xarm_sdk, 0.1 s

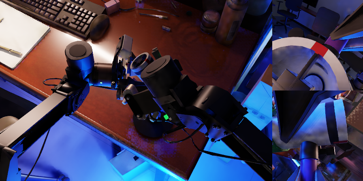R 356 -54 313, 77 7 -63, 54 45 71, 19. L 377 -21 257, -4 -100 -4, -93 2 37, 68. Camera 2 -4 879, 48 4 -88, 2 -100 -3
right.set_servo_cartesian([355.6, -53.6, 313.1, 131.7, 17.9, 110.5])
right.set_gripper_position(182)
left.set_servo_cartesian([376.9, -20.7, 257.4, 96.0, -67.9, -7.9])
left.set_gripper_position(663)

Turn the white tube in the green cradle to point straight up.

right.set_servo_cartesian([355.7, -53.6, 312.9, 131.7, 17.9, 110.5])
right.set_gripper_position(122)
left.set_servo_cartesian([376.9, -21.0, 257.6, 94.6, -67.6, -7.7])
left.set_gripper_position(548)
